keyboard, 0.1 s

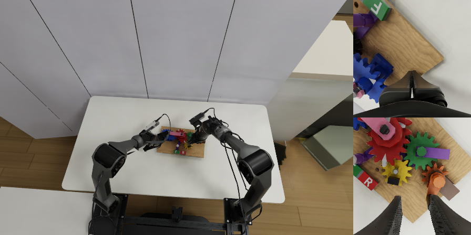R 120 970 420, -16 98 15, 79 4 61, 30. L -84 1058 432, 20 94 29, -79 32 -52, 0. Camera 1091, 1 87 49, 100 -1 0

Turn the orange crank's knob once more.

R> d4 w1 l1
